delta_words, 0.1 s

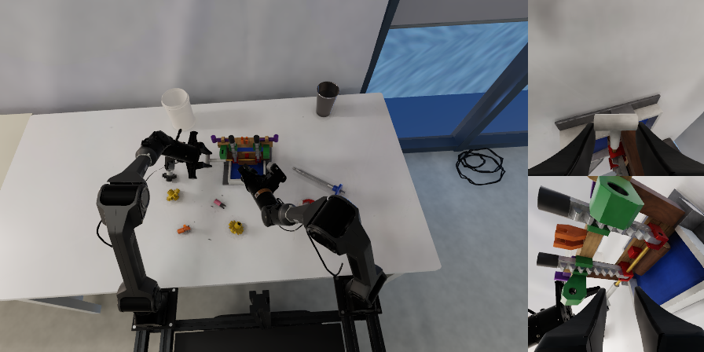R -76 874 512, -39 34 85, 47 87 -13, 27. L -226 912 582, 51 82 27, -1 -30 95, 41. Camera 979, -2 87 49, 100 3 0

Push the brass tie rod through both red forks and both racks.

R right 0 close 1 L right 5 up 2 tipleft 1 close 41
